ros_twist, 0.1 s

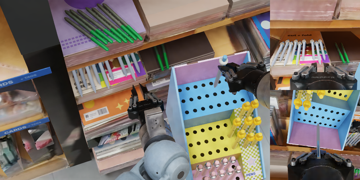R 575 -212 264, 71 19 -67, -25 97 0, 9. L 657 -29 93, 89 2 -45, 2 -100 2, 16. Camera 115 103 1162, 44 -10 -89, -23 -97 0

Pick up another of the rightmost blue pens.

right_twist: {linear: {x: 0.030, y: -0.006, z: -0.023}, angular: {x: 0.00, y: 0.00, z: 0.00}}
right_gripper: {position: 0.000}
left_twist: {linear: {x: 0.052, y: -0.008, z: -0.014}, angular: {x: 0.04, y: 0.08, z: 0.11}}
left_gripper: {position: 0.016}
